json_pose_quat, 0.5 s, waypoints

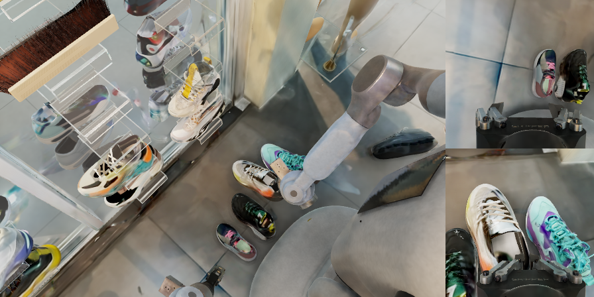R 313 -183 179, 28 -30 -91, -24 -94 24, 9. L 243 233 268, 1 -34 -94, 20 -92 33, 75. Camera 190 265 1355, 28 -31 -91, -75 -67 0
{"right": {"position": [0.313, -0.183, 0.179], "rotation": [0.137, 0.973, -0.099, 0.156], "gripper": 0.009}, "left": {"position": [0.243, 0.233, 0.268], "rotation": [0.172, 0.980, 0.101, -0.011], "gripper": 0.075}}

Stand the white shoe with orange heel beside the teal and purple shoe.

{"right": {"position": [0.297, -0.195, 0.152], "rotation": [0.147, 0.970, -0.129, 0.144], "gripper": 0.000}, "left": {"rotation": [0.169, 0.981, 0.100, -0.006], "gripper": 0.076}}
